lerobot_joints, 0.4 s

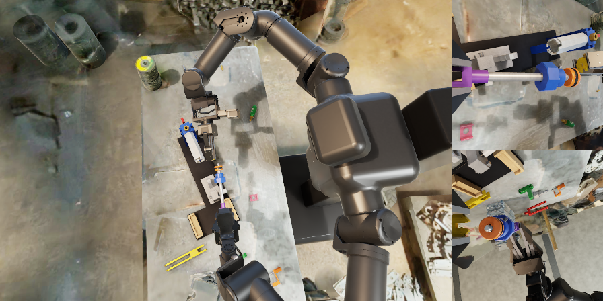R joints 83 -126 -53 -89 18 -51 -24, 383 -94 237, 1 97 -24, 27 23 93, 24. L joints 61 116 41 -122 60 12 -31, 360 115 208, 0 -70 -72, -100 0 0, 22. Camera 364 209 1220, -4 -31 -95, -99 12 0
{"right_j1.pos": 83.3, "right_j2.pos": -125.6, "right_j3.pos": -52.7, "right_j4.pos": -89.4, "right_j5.pos": 18.1, "right_j6.pos": -50.9, "right_j7.pos": -23.5, "right_grip.pos": 23, "left_j1.pos": 61.3, "left_j2.pos": 116.3, "left_j3.pos": 41.4, "left_j4.pos": -122.2, "left_j5.pos": 59.6, "left_j6.pos": 11.5, "left_j7.pos": -30.7, "left_grip.pos": 21}

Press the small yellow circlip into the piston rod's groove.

{"right_j1.pos": 83.7, "right_j2.pos": -127.7, "right_j3.pos": -53.1, "right_j4.pos": -90.7, "right_j5.pos": 17.0, "right_j6.pos": -48.0, "right_j7.pos": -22.9, "right_grip.pos": 0, "left_j1.pos": 61.3, "left_j2.pos": 116.3, "left_j3.pos": 41.4, "left_j4.pos": -122.2, "left_j5.pos": 59.6, "left_j6.pos": 11.5, "left_j7.pos": -30.7, "left_grip.pos": 0}
